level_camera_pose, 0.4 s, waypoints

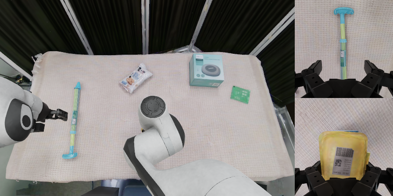R 15 746 138, 0 100 0, -63 0 -78, 68. L -391 669 164, 0 100 0, -100 0 -6, 85. Camera 867, 0 93 36, 100 0 0
R504686285500600500437500422068 L402667291500600500400500494085

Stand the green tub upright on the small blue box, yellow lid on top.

R504686284500600500437500422029
